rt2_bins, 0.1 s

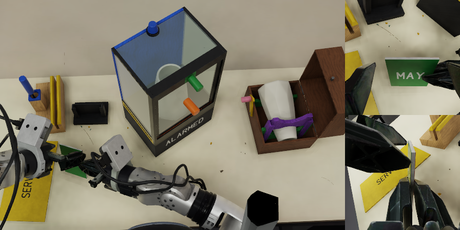R 280 162 67, 41 86 -32, 71 -52 -47, 4. L 300 194 92, 48 -49 -73, -41 -86 31, 77. Camera -9 2 875, 44 -4 -90, -5 -100 1

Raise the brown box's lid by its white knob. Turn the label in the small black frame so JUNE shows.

0 128 128 128 116 104 137 255 128 128 128 128 128 128 13
